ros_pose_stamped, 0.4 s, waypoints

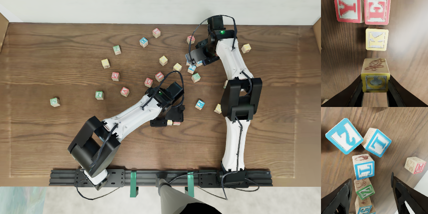R 543 -183 61, 28 13 -95, 85 43 31, 54. L 241 15 64, 2 0 -100, -100 -2 -2, 30. Camera 29 18 909, 30 -1 -95, 1 -100 1
right_pose: {position: {x: 0.5431, y: -0.1833, z: 0.0610}, orientation: {x: 0.517, y: 0.842, z: 0.129, w: 0.087}}
right_gripper: {position: 0.0538}
left_pose: {position: {x: 0.2409, y: 0.0149, z: 0.0637}, orientation: {x: -0.713, y: 0.701, z: -0.008, w: 0.005}}
left_gripper: {position: 0.0296}

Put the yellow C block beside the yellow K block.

right_pose: {position: {x: 0.5392, y: -0.1796, z: 0.0375}, orientation: {x: 0.518, y: 0.844, z: 0.119, w: 0.071}}
right_gripper: {position: 0.0540}
left_pose: {position: {x: 0.2399, y: 0.0138, z: 0.0371}, orientation: {x: -0.709, y: 0.705, z: 0.021, w: 0.006}}
left_gripper: {position: 0.0185}
